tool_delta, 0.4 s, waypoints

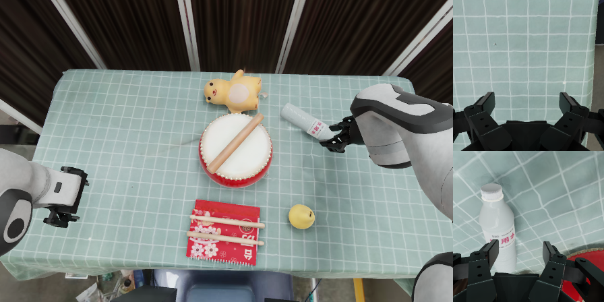R 330 737 334, -39 87 30, -60 1 -80, 56. L -398 691 118, 0 100 0, -9 0 -100, 84. Camera 844, 0 93 36, 100 0 0

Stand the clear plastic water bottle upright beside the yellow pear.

R490454504500489502499 L500500500500500500501
